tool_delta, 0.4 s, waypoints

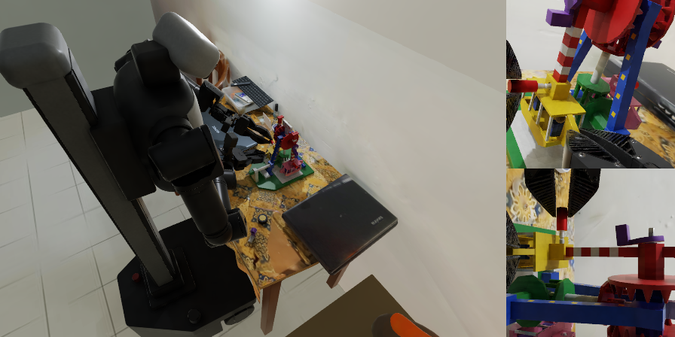R 49 895 888, 83 30 48, 50 0 -87, 6. L 72 873 959, 87 38 -32, -47 84 -27, 11. Camera 959, 0 74 67, 100 0 0

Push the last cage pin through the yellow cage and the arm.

R500500500500500500494 L507500505500500500489
